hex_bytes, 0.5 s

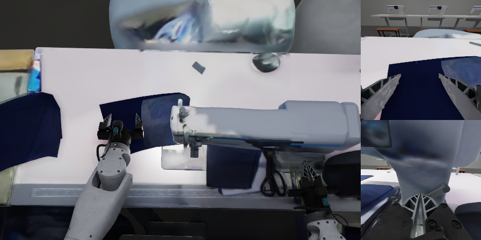R 379 1051 186, -6 21 97, 100 0 6, 0. L -187 1103 352, -2 51 86, 100 0 3, 82. Camera 1112, 0 95 30, 100 0 0

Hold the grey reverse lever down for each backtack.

8007FD7FD800800800FFF7897FA77282080781E000
